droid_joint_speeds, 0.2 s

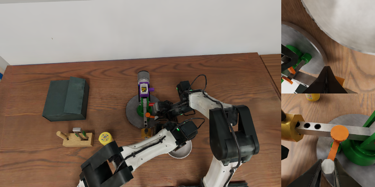R joints 5 114 67 -42 -50 -90, 330 -93 69, -5 76 -65, 100 8 1, 17. L joints -63 124 93 -58 -28 37, 256 -83 68, 43 20 -88, -90 21 -39, 0. Camera 55 -3 819, 48 -3 -88, -6 -100 -1

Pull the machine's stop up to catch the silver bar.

[0.00, 0.01, 0.02, -0.01, 0.00, 0.00, 0.51, 0.00, -0.03, -0.04, 0.05, 0.00, -0.01, 1.00]
